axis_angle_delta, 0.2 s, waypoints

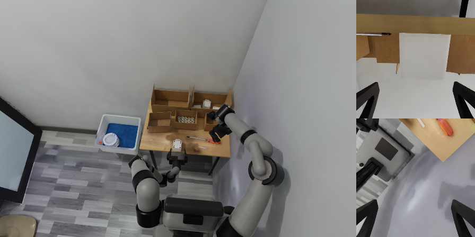R 394 -149 363, -2 0 -100, 66 -75 -2, 89. L 416 77 62, 99 2 -14, -2 100 -4, 88. Camera -83 46 1277, 52 4 -85, 9 -100 1

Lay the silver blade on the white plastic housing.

left position: -0.3 -0.4 0.9; rotation: -0.06 0.99 0.14 5.6; gripper: 9.0
